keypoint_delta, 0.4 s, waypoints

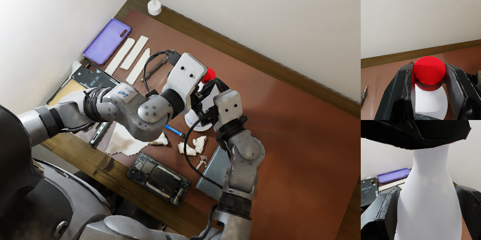R 56 560 264, -47 8 88, 88 -1 48, 57. L 59 500 262, 65 35 68, 73 -1 -69, 29. Camera 755, 1 95 32, 100 -1 0

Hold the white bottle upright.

R504502501528503515456505478 L489512512497500497544499460
